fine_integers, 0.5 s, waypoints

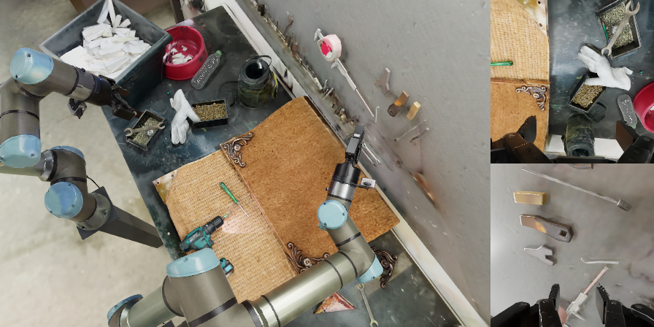R 920 -93 390, 76 58 28, 42 -11 -90, 44. L 376 360 422, 48 -2 -88, -1 100 -3, 88. Camera 392 -245 1210, 19 30 -93, 84 -55 0
91982,-9327,39037,-13083,3851,-10791,4425,37612,36009,42200,-165,26459,-313,8758

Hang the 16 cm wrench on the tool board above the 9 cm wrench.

85148,-9030,39736,-14562,-2268,-9916,4393,37613,36010,42201,-166,26459,-313,8760
